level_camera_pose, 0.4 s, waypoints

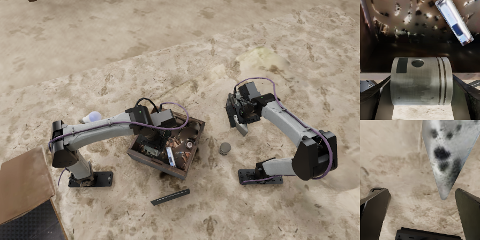R 283 821 402, -9 95 29, 97 1 25, 87. L -122 763 265, 5 99 16, 93 1 -38, 64. Camera 919, -1 89 46, 100 1 0
R571705351491595529597501525087 L470691316505599516593501462064

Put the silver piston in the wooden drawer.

R575705354493593537599502514087 L469687318509597521593499463043
